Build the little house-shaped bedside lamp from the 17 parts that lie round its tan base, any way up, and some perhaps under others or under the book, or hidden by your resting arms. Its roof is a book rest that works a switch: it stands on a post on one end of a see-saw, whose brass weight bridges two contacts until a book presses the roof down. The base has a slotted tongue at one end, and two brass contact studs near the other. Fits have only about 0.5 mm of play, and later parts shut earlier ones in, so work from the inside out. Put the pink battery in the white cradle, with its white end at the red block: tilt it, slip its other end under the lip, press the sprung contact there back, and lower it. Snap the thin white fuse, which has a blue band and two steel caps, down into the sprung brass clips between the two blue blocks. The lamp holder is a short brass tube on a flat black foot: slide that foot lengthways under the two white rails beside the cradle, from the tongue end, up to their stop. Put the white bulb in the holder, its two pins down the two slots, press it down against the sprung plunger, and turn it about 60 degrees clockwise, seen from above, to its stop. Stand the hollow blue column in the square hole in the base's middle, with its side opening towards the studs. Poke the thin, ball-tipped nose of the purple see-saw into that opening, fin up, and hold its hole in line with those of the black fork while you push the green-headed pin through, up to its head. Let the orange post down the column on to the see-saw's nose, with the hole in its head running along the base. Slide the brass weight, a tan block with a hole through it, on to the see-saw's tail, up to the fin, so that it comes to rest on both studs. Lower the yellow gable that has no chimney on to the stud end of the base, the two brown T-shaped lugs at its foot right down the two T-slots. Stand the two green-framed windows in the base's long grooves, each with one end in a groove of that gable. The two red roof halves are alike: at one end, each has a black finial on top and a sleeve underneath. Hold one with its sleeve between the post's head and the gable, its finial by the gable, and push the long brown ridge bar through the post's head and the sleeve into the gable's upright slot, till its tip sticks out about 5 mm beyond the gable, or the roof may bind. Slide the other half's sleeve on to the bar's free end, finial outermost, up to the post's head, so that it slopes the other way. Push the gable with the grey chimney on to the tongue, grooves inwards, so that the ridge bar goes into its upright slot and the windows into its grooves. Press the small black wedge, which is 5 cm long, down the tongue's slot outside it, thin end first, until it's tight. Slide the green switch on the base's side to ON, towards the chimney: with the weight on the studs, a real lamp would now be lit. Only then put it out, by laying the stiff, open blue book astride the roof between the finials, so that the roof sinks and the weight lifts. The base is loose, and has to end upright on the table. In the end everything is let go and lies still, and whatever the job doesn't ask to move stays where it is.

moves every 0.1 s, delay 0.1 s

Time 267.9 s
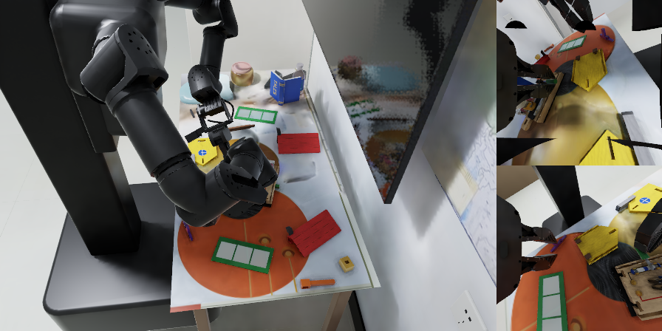C546 R465740423462592505582536455030e482635358 L493742472540575447519550585012e467638570

R493498495515490495500
R492498494514490495500
R490498493514490495500
R491499493514490495500
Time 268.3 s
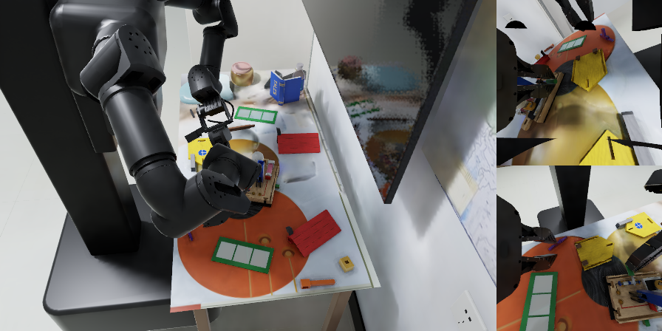C546 R464739422468593521590536477030e474627346 L493742472540575447519550585012e467638570

R491500491513490495500
R492500492514490495500
R490501491514490496500
R491502489513491496500
